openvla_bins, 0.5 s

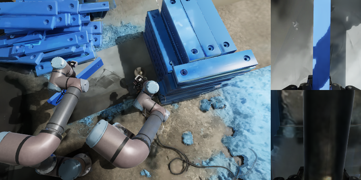R 63 -34 1254, -12 -7 99, -95 30 -10, 66. L -443 -73 1214, -1 26 97, -71 -69 17, 27. Camera 1265, 0 -29 -96

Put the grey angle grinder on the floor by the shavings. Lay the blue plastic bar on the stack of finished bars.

136 149 120 129 121 108 71 117 118 119 146 122 139 0
